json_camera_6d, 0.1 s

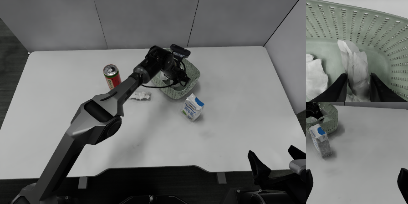R 298 129 447, -8 -55 83, 99 -10 3, 99. L 104 -106 749, 37 13 92, 76 53 -38, 24. Camera 678, 0 -47 -88
{"right": {"position": [0.298, 0.129, 0.447], "rotation": [-0.068, -0.832, -0.551, 0.994, -0.102, 0.030], "gripper": 0.099}, "left": {"position": [0.104, -0.106, 0.749], "rotation": [0.534, -0.840, -0.096, 0.759, 0.526, -0.384], "gripper": 0.024}}

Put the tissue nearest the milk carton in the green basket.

{"right": {"position": [0.298, 0.129, 0.447], "rotation": [-0.069, -0.831, -0.552, 0.994, -0.102, 0.029], "gripper": 0.100}, "left": {"position": [0.110, -0.096, 0.757], "rotation": [0.527, -0.846, -0.081, 0.757, 0.511, -0.407], "gripper": 0.024}}
